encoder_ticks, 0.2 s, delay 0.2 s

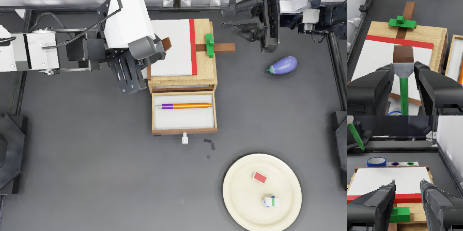R joints -58 16 43 -59 -73 27, 260 -103 175, 5 100 1, 100 -5 -1, 26. L joints 14 -8 28 34 24 -20, 160 39 227, 40 -66 -63, -91 -28 -29, 21. Camera -116 8 679, 30 1 -95, -1 -100 -1
1392,2226,2539,1378,1221,2352,26,2207,1961,2366,2429,2319,1820,21

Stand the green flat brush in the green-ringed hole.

1392,2226,2539,1378,1221,2352,27,2383,1879,2548,2473,1955,1814,10
